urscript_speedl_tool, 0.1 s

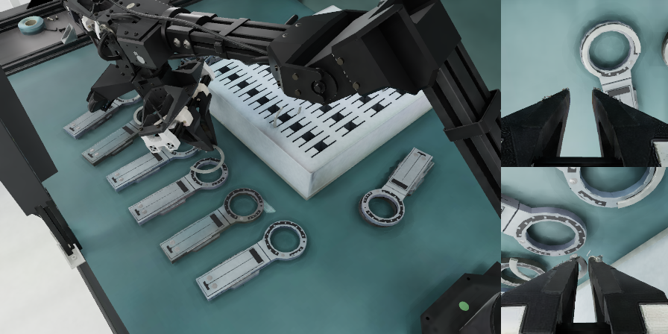R -69 464 431, 42 90 -11, 28 -1 96, 5. L -251 428 614, 4 100 -5, 59 -7 -80, 15. Camera 510, -1 77 64, 100 1 0

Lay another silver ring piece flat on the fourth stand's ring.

speedl(in_tool([0.010, 0.001, 0.015, 0.00, 0.00, 0.00]), a=5) # right
rq_move(255) # right
speedl(in_tool([0.000, 0.000, 0.000, 0.00, 0.00, 0.00]), a=5) # left
rq_move(193) # left
